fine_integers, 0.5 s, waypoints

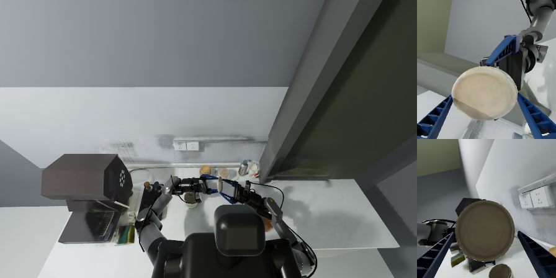R 367 -30 294, 34 90 27, 92 -25 -30, 100. L 377 -4 303, -16 -94 30, -28 -25 -93, 95. Camera -71 74 1200, 67 -2 -74, -2 -100 1
36748,-3036,29433,-12875,-6176,-13560,10025,37708,-408,30338,597,-16845,22566,9500

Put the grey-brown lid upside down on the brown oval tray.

37060,-2449,30221,-12855,-6255,-13557,9905,37756,-431,30332,613,-16845,22576,8350
